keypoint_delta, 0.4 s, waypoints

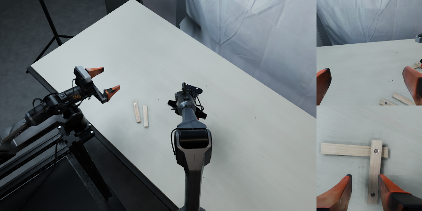R 130 1030 578, 16 95 26, 90 -3 -44, 33. L -191 873 643, 77 17 62, 63 2 -78, 100. Camera 1074, 0 86 51, 100 0 0

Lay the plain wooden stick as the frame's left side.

R383461505455503479486504516 L500500500
